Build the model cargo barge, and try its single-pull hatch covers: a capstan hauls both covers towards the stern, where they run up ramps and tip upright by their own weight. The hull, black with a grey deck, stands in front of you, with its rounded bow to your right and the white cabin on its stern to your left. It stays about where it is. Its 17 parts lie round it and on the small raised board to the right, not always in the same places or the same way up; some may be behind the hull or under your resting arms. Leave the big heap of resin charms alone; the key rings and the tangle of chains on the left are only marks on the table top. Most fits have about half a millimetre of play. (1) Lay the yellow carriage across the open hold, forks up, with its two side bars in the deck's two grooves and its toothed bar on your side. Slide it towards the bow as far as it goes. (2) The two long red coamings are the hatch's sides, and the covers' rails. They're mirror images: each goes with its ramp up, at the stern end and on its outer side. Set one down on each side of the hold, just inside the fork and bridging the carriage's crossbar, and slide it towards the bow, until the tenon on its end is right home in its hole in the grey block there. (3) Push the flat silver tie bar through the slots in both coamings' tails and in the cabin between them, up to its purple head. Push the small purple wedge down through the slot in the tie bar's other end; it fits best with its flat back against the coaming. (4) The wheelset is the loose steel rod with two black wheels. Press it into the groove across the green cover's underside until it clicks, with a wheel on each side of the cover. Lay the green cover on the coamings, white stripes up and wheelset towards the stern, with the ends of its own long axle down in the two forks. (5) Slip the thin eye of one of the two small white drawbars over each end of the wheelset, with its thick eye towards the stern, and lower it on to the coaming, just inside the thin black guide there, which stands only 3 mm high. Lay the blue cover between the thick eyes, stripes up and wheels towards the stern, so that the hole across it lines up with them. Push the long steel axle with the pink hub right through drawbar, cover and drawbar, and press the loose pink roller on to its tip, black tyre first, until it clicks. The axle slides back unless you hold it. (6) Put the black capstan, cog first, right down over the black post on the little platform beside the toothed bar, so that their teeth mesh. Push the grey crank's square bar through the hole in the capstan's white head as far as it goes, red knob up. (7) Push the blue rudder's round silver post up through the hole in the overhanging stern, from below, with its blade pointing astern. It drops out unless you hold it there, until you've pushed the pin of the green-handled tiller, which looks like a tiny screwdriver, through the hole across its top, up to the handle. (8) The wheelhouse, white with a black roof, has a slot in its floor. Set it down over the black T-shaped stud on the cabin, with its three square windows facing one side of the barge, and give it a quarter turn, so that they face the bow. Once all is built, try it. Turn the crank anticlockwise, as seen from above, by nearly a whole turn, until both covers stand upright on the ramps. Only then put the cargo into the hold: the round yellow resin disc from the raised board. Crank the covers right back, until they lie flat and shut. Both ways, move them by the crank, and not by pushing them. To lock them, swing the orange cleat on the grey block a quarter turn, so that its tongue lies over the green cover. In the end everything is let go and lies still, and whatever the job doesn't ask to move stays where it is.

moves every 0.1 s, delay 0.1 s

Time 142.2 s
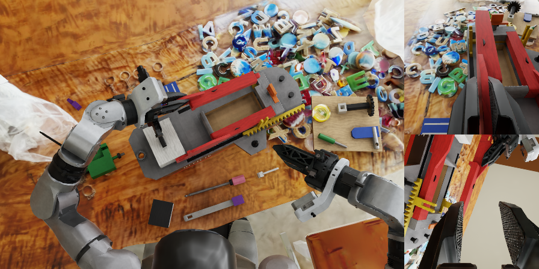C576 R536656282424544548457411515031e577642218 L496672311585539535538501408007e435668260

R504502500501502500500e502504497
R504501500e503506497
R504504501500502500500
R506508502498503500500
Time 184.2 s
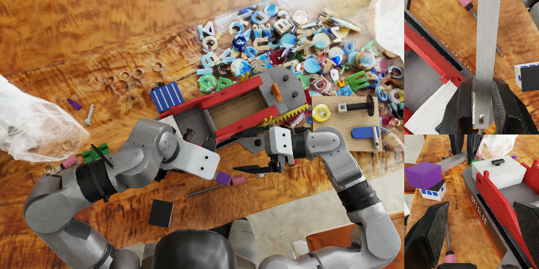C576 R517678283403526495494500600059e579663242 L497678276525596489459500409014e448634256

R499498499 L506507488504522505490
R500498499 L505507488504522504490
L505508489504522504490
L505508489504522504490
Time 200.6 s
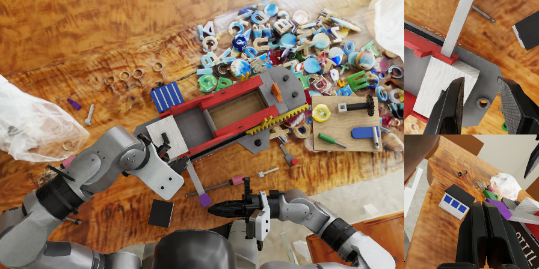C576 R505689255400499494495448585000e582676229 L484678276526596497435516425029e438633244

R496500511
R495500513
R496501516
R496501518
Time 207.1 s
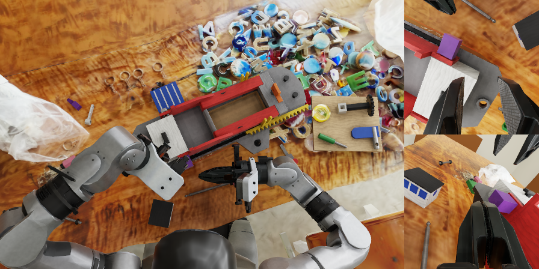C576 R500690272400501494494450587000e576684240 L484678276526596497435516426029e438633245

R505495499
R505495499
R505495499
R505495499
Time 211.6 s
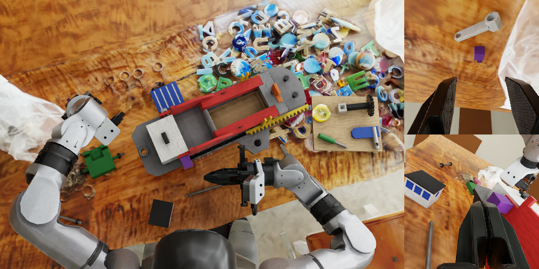C576 R503688271400500494495449586000e577683239 L432698314457583536434499425044e438645256

L497501506503500501500
L497499506503499501500
L497501505
L497502505
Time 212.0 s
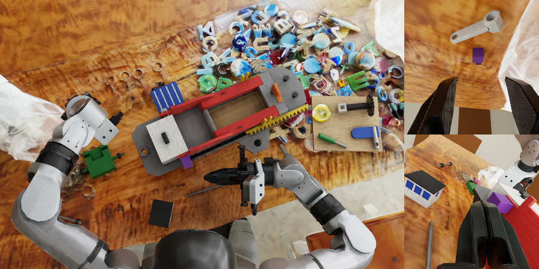C576 R503688271400500494495449586000e577683239 L430700315456582537435499424044e437647256

L497501504
L498500503
L498499503
L499498503
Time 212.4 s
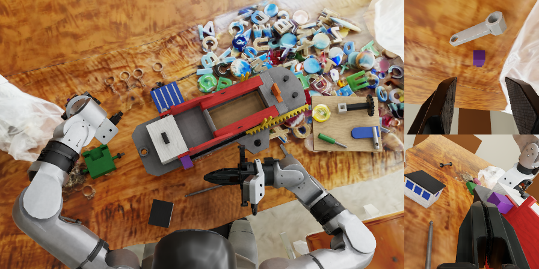C576 R503688271400500494495449586000e577683239 L430701315456582537435499424044e437647257

L499498502
L499498502
L499498502
L499497501
L499497501
L499497501
L499497502
L500497502
L499497502
L499497501
L499497501
L499497501
L499500502
L498502503
L496507505502501500500
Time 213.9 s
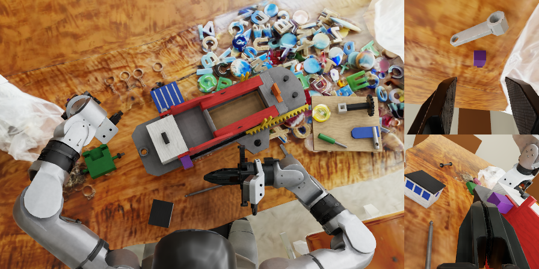C576 R503688271400500494495449586000e577683239 L430702316456582537435499424044e437648257

L494510507
L495506505
L495505505
L495505505
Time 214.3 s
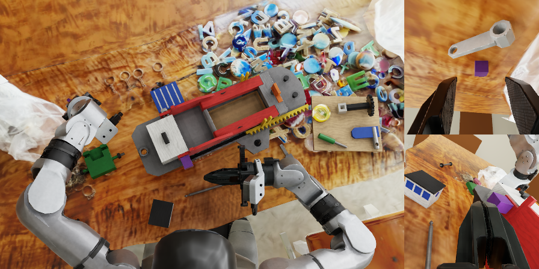C576 R503688271400500494495449586000e577683239 L429705317457582538434500425044e438650259

L494506505
L496503504
L496502503
L497503503
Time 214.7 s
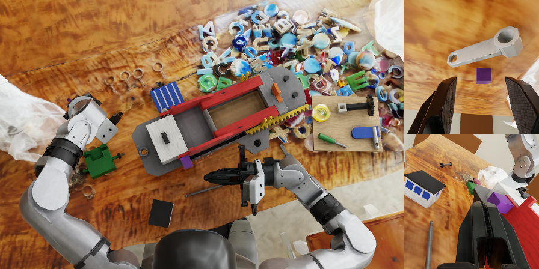C576 R503688271400500494495449586000e577683239 L429708318457582538433500426044e438651260

L495503503
L496502503
L496500503
L496501502
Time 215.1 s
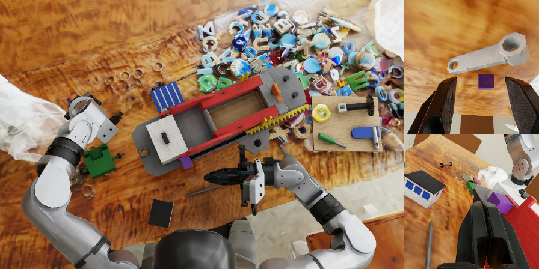C576 R503688271400500494495449586000e577683239 L428710319457582539433500425044e439652260

L497501501
L498501500
L498501500
L498501500
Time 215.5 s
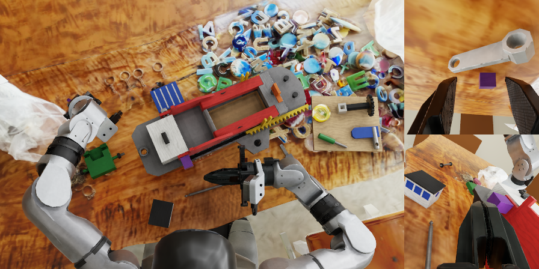C576 R503688271400500494495449586000e577683239 L428710319457581539434501425044e439652261

L498501500
L498501499
L498501499
L498501499
L498501499
L498501499
L498501499
L498501499
L498501499
L498502498
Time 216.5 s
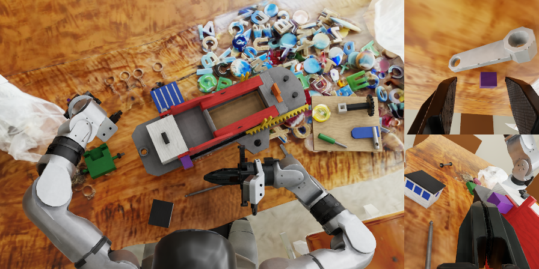C576 R503688271400500494495449586000e577683239 L428710319457581540433501425044e439652261

L498502497
L498502497
L499502497
L499502497498500501460
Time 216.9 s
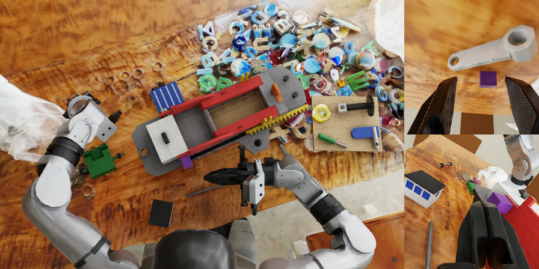C576 R503688271400500494495449586000e577683239 L427709320457581540433502426044e439652260

L499502497498500501460
L503502500499501500471
L505501501500501499488
L504501501500501499488
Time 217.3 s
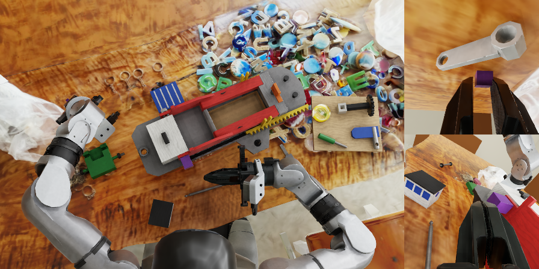C576 R503688271400500494495449586000e577683239 L426710319455580539434499425013e439652260

L504501500500501499488
L504501501
L505502501
L505502501
L504501501
L504501500
L504501500
L505502500
L505502501
L505501501
L505501500
L504501500
L505502500
L505502500
R500495502500500499540 L505499500
R499489503500500498540 L504496500
R498486504500500498540 L504494500
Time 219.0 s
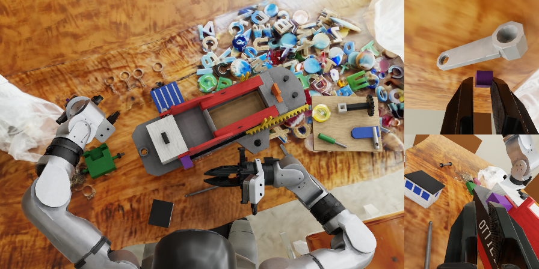C576 R503687272400501494494449586031e578681239 L426710319455581539434499425013e438652260

R498486505500501498529 L504492501
R498486506500501497516 L504490502
R498485507501502496506 L504488503501500499490
R498485507501501497500 L503487503
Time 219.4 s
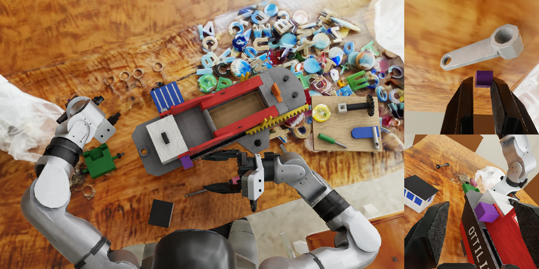C576 R502681274400505494493448585059e578678241 L427709318457582538432499426013e438651260

R498485507501501497500 L502487503502499498490
R498485508500501497500 L502486503502498498490
R498487507500502496500 L503486503502499498490
R498488508501502496500 L505487503502498498490
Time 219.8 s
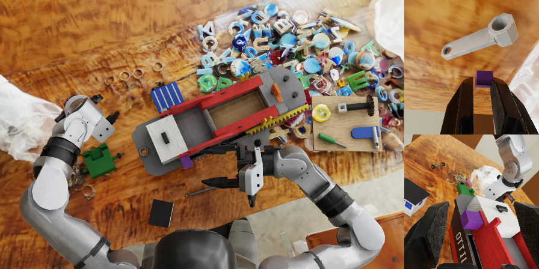C576 R501676276400508495492447584059e578674243 L427706318457582537433499426013e438650259

R498488510502503496500 L506488503502498497490
R498487512502503496500 L507488503502497496490
R498488512501503495500 L508487504502497495490
R499488513501503495500 L508487504502497495490
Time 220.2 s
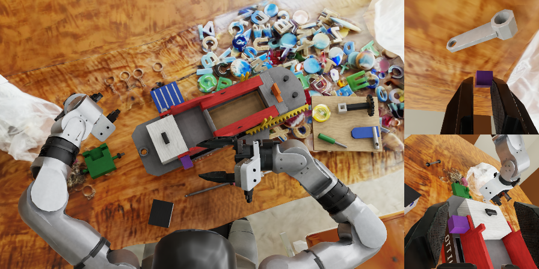C576 R499672279401514497490445583059e577671246 L428704318459584536435501424013e438649259

R499488513501503495500 L508487503502497496490
R499488513502503495500 L509487503502498496490
R498490515502504495500 L510487503502497495490
R498491517503505494500 L512488503501496493490
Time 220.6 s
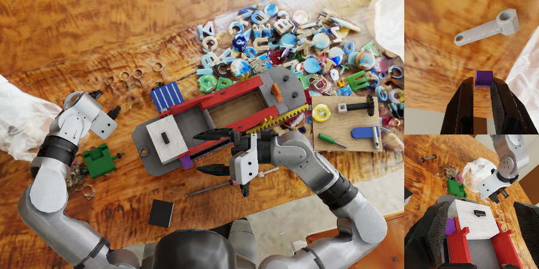C576 R498667282402520500488443581059e576667249 L430702317461586534438503422013e439649259

R498493518503506494500 L513488503501495492490
R499494519503506493500e493496510 L513487503501495492490
R499495519503506493500 L514487503501496492490
R500495516503505495500 L512488503502497493490
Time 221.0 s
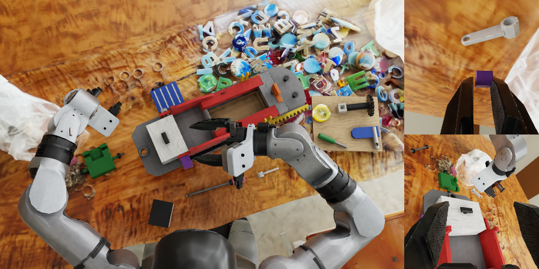C576 R497665287404527505488441580059e574665252 L432700317466589530444507418013e439648259

R500497516504506495500 L512489502502497493490
R499501518504507495500 L515488502501496492490
R498503520505508494500 L516487502501495491490
R498505522505508493500 L515486502501494491490
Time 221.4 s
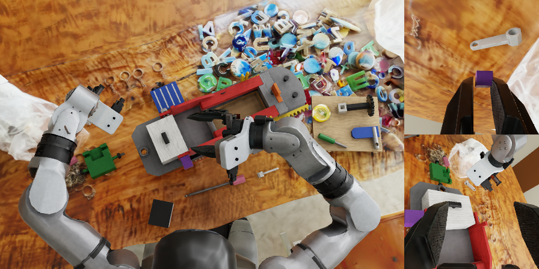C576 R496664292406532512489438578059e572664255 L435699316471592528449510415013e439648259

R499504519504507494500 L514487503501496492490
R500507518504506495500 L514487502501496492490
R500511517503507496500 L514487502501496492490
R499512516504507496500 L515488502501496492490
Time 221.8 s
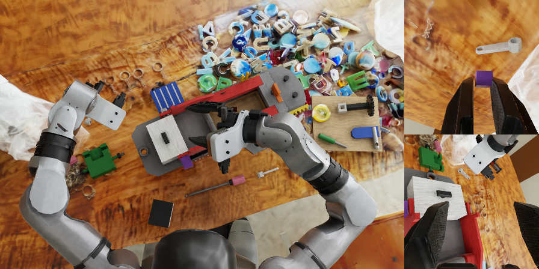C576 R495667297409537519490436576059e570663256 L438697316478594525454513412013e440647259

R499512516505507496500 L515487502501495492490
R499511516505506496500 L516487502501495491490
R500507512504504497500 L512488502502497493490e499500499
R501507510503504498500 L514487502502496492490
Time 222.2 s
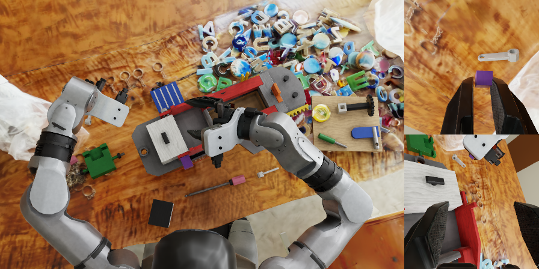C576 R494671301412540525491433574059e569664257 L441695316483596523460515409013e440647260

R501508509503504498500 L517487501501496491490
R500510509503504498500 L519486499500494489490
R500510508502503498500 L518487500500495489490
R501505506 L518486501500495489490
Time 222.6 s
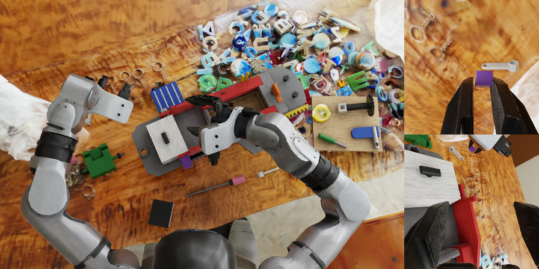C576 R494674303413540529493432573059e568665258 L445693315491597521467517407013e440647260

R501502504 L518485501500494489490
R502500503 L520484500500493488490
R501500503 L518485500501495490490
R502500504 L519485500501495489490
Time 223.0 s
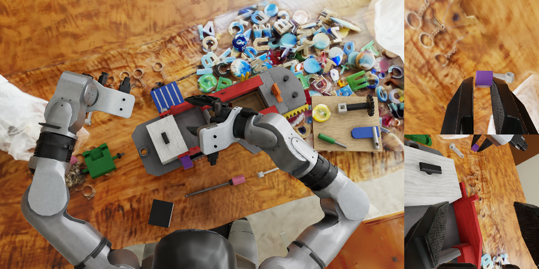C576 R494675303414541530493432573059e568665258 L449690315501598520478519404013e441647260

R502500504 L520486499500495489490
R501500503 L522485498500495488490
R501500503 L519486499500496490490
R501500503 L520486499500496489490
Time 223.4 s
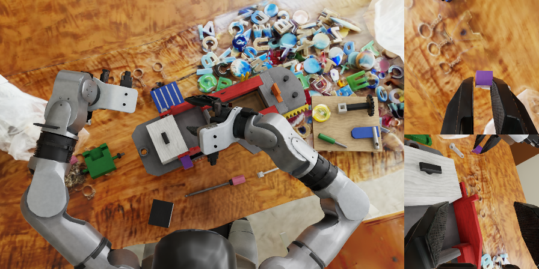C576 R494675303414541530493432573059e568665258 L454688314510598519486520403013e441646259

R501500503 L520485499500495489490
R501499503 L522483498500495487490
R501499503 L519485498500496490490
R502500503 L520486498499496489490e504491498
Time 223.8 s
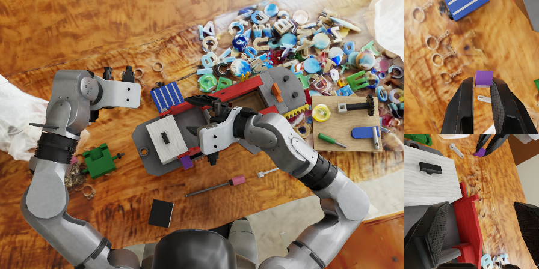C576 R494675303414541530493432573059e568665258 L458685314520596519496520402013e441645259

R501500503 L520485498499495489490e504491497
R501499503 L519486497499494487490
R502499503 L515489498499495490490
R502499503 L518487497500496490490
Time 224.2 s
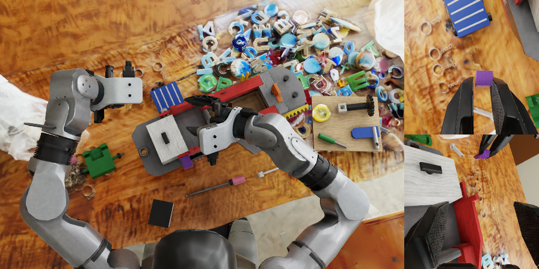C576 R494675303414541529493432573059e568665258 L463682313529594518505518402013e442643259

R502499503 L519484498500495489490
R502499504 L522483497500495487490
R502499503 L517486498500496490490
R501499503 L518486498500496490490
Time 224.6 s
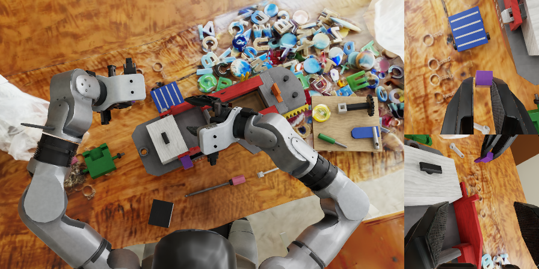C576 R494675303414541530493432573059e568665258 L467680312538590520514516402013e441643258

R501499502 L519485498500495489490
R501499502 L521483497500494487490
R501499502 L518484497500496490490
R501499502 L518485496500496490490
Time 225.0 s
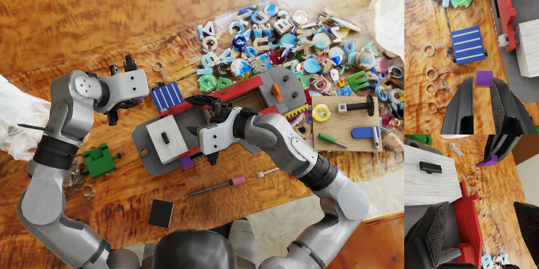C576 R494675303414541530493432573059e568665258 L471677312546586522523512404013e441642257

R501499502 L518485497500496490490
R501499502 L520485496499497489490
R501499502 L518484497500497489490
R501499502 L514487497500498492490
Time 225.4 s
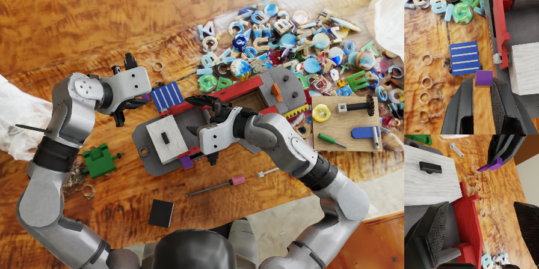C576 R494675303414541530493432573059e568665258 L475675312553581524531508405013e441642257

R501499502 L513489496500499493490
R501499502 L513489496500498493490
R501499503 L515488496501498492490
R501499503 L514489496501498493490
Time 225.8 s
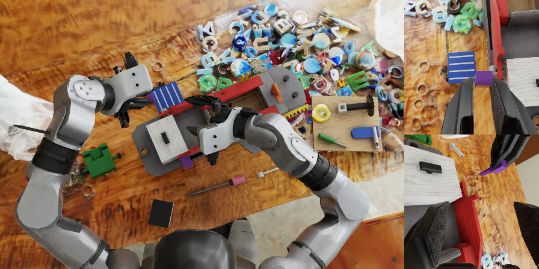C576 R494675303414541530493432573059e568665258 L478673311557578526536505407013e440642256

R501499502 L514489496500499493490
R501499502 L512490496500500494490
R501499502 L511492496501500495490
R501499502 L510495496501500496490
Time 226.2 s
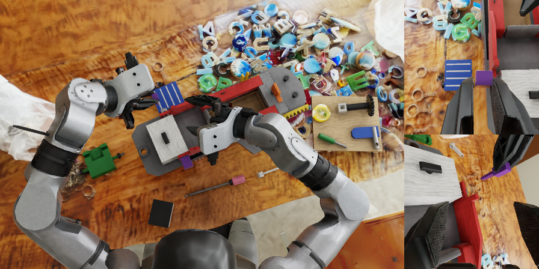C576 R494675303414541530493432573059e568665258 L480672311561575528539503408013e440642256

R501499502 L510498495500501496490
R501499502 L509498495500501496490
R501499502 L509497495500501496490
R501499502 L509496495501501497490
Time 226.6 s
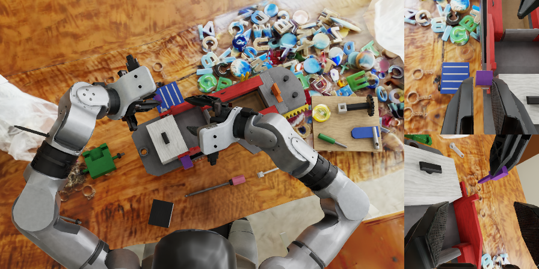C576 R494675303414541530493432573059e568665258 L482673310562573528540501408013e439643256

R501499502 L508496496
R501499502 L507497496
L506498497
L506498496
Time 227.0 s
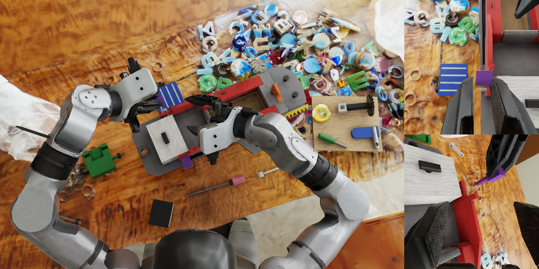C576 R494675304414541530493431572059e568665258 L482675310562573529541501409013e438643255

L506498496
L507498496501502498490
L507497497501502498490
L506496497501502498490
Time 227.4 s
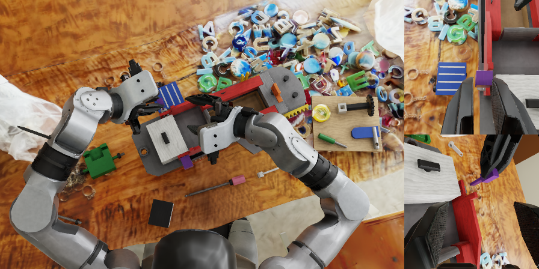C576 R494675304414541530493431572059e568665258 L482676309563573528541501409013e438644255

L506495497501502498490
L506495497501502498490
L506494497
L505493497501502498490
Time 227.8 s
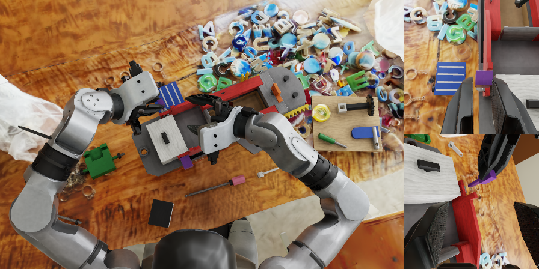C576 R494675304414541530493431572059e568665258 L483677309563572528541500409013e437644255

L505493498
L505493498
L506493498
L505493498
L505493498
L505494498
L505494498
L505493498
L505493498
L505493498
L506495497
L507497496
L506498496
L505500496
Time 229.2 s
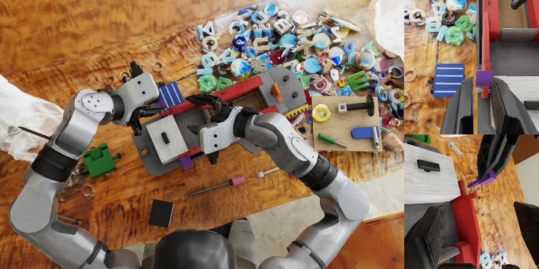C576 R494675304414541530493431572059e568665258 L483677309563572528540500408013e437644255

L505501496501502500490
L505500496
L505498497
L503497498
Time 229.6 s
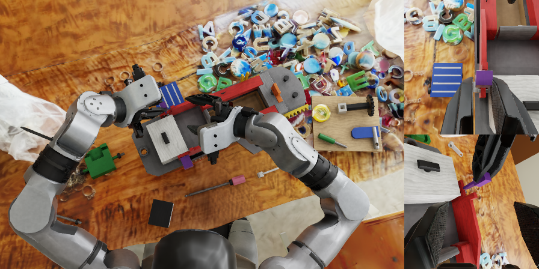C576 R494675304414541530493431572059e568665258 L484678308563572528540501408013e437644255

L503497498
L503497498
L504497498
L503497498
L504496498
L504496498
L504496498
L504496498
L504496498
L503497499
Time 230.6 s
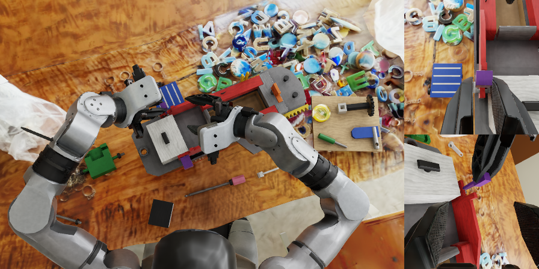C576 R494675304414541530493431572059e568665258 L484678308564572528539501408013e437644255

L502498499
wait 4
L500500501500499500490
L498502501
L497503502499499501490
L497505502498499501490
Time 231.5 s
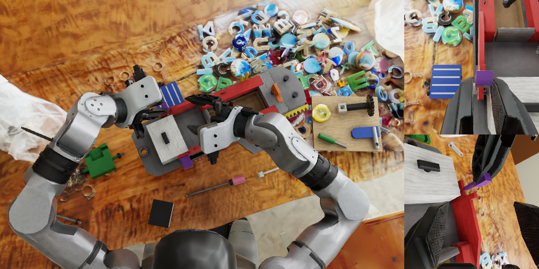C576 R494675304414541530493431572060e568665258 L484677308564572528540501408013e437644255

L496504502
L496504502
L497504501
L497503501
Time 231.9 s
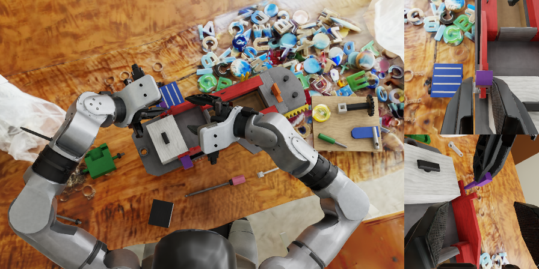C576 R494675304414541530493431572060e568665258 L483678308563572529541500409013e437645255

L497503501
L497503501
L497503501
L497503501
L497503501
L498503501
L498503501
L498502501
L498502501
L498502501
L498502501
L498502501
L498502501
L499502501
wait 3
L500502499
L501503498500501501490
L501505498
